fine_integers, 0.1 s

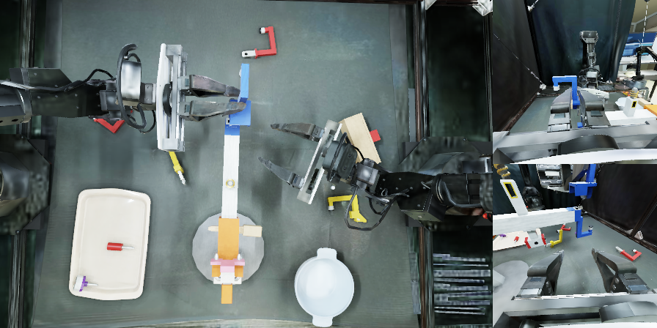R 73 -76 117, 38 91 -18, 92 -38 1, 57. L 121 -14 244, -4 -98 18, -100 3 -1, 9. Camera -3 -2 699, 7 -5 -100, 0 -100 5
7263,-7576,11743,-16505,-11121,-13771,5719,12080,-1390,24437,10475,-11026,12707,925

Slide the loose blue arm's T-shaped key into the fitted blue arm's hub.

7561,-7469,11857,-16521,-11043,-13849,5774,11311,-1073,24494,10222,-10941,12474,0
